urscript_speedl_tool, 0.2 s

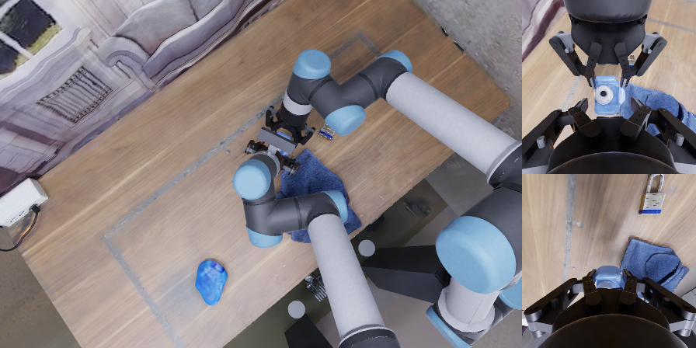R 67 1049 318, -17 94 -30, 88 0 -48, 53. L 47 1042 277, 23 87 44, 89 0 -46, 85. Camera 1176, 0 98 20, 100 0 0

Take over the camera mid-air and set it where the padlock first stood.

speedl(in_tool([0.000, 0.000, 0.000, 0.00, 0.00, 0.00]), a=5) # right
rq_move(217) # right
speedl(in_tool([0.000, 0.001, -0.002, 0.00, 0.00, 0.00]), a=5) # left
rq_move(124) # left
